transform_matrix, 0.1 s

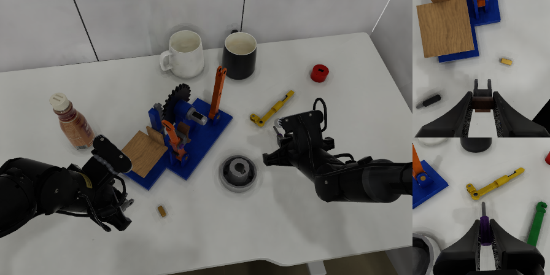R 368 -185 63, 74 13 -66, 19 -98 2, 10. L 246 163 103, 23 -22 -95, -74 -67 -2, 24. Camera 24 15 687, 50 -4 -86, -8 -100 0
right matrix: 0.642 0.186 0.744 0.368 0.134 -0.982 0.130 -0.185 0.755 0.016 -0.656 0.063; gripper: 0.010
left matrix: 0.634 -0.738 0.233 0.246 -0.704 -0.675 -0.222 0.163 0.321 -0.023 -0.947 0.103; gripper: 0.024

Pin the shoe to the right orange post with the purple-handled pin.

right matrix: 0.707 0.166 0.688 0.364 0.120 -0.986 0.114 -0.199 0.697 0.002 -0.717 0.070; gripper: 0.000
left matrix: 0.615 -0.729 0.299 0.260 -0.683 -0.683 -0.260 0.152 0.394 -0.044 -0.918 0.129; gripper: 0.000
